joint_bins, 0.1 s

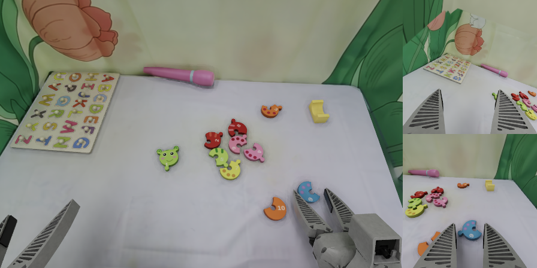R joints -112 -5 6 -147 4 -48 6, 442 -233 32, 84 8 -54, 10 -100 0, 62. L joints 141 -18 -10 -166 -16 32 -10, 350 273 156, 92 4 -39, 16 -94 29, 119. Camera 268 -11 562, 52 5 -85, 5 -100 -3

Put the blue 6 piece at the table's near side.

128 128 128 131 128 131 128 133 128 128 128 128 128 128 128 253
